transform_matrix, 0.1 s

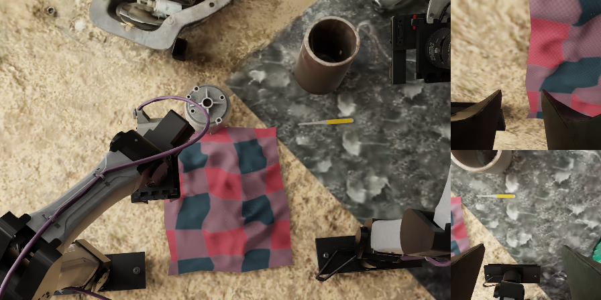R 273 -325 316, 47 -2 -88, -1 -100 1, 87. L 141 138 62, 8 2 -100, 2 -100 -2, 44. Camera -48 16 1095, 26 -2 -97, -8 -100 0
right matrix: 0.883 -0.009 0.470 0.273 -0.002 -1.000 -0.015 -0.325 0.470 0.012 -0.883 0.316; gripper: 0.087
left matrix: 0.997 0.015 0.076 0.141 0.014 -1.000 0.024 0.138 0.076 -0.023 -0.997 0.062; gripper: 0.044

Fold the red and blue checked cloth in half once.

left matrix: 0.999 0.022 0.028 0.134 0.021 -1.000 0.018 0.131 0.029 -0.017 -0.999 0.045; gripper: 0.043
